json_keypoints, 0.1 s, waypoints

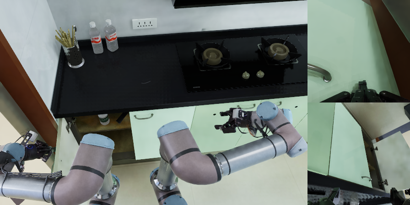R 351 -435 51, 40 73 -55, -83 55 13, 88. L 350 387 -75, 37 -62 -69, 86 52 0, 0. Camera -262 -51 1083, 59 -7 -80, -11 -99 0
{"right": {"points": [303.2, -522.3, 117.7, 395.4, -463.9, 44.5, 306.3, -405.2, 58.1]}, "left": {"points": [305.0, 461.7, 7.3, 358.3, 392.3, -75.4, 341.1, 382.0, -75.4]}}

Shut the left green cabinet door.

{"right": {"points": [303.8, -522.7, 118.1, 395.6, -464.2, 44.3, 306.6, -405.6, 58.3]}, "left": {"points": [310.2, 414.5, 14.9, 363.2, 354.7, -75.1, 346.7, 343.4, -75.2]}}
